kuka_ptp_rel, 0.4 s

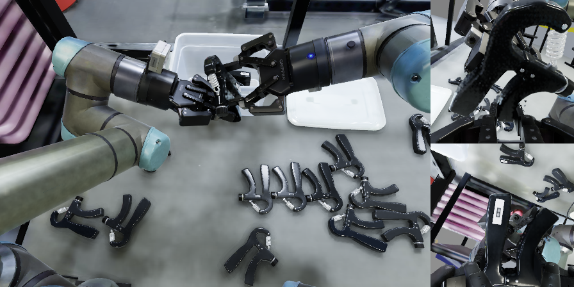R joints 79 -103 112 -72 -24 -140, 397 6 392, -1 93 -36, -92 -15 -35, 62. L joints 64 -85 127 -178 -157 -152, 379 1 337, -15 -95 -27, -96 8 26, 25. Camera 75 1 765, 47 5 -88, 5 -100 -2

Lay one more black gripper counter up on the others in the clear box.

R: PTP_REL {A1 0.04, A2 -0.07, A3 -0.01, A4 -0.19, A5 -0.07, A6 0.15}
R: GRIP(21.4)
L: PTP_REL {A1 0.21, A2 -0.31, A3 -0.04, A4 0.68, A5 -0.12, A6 0.35}
L: GRIP(35.3)
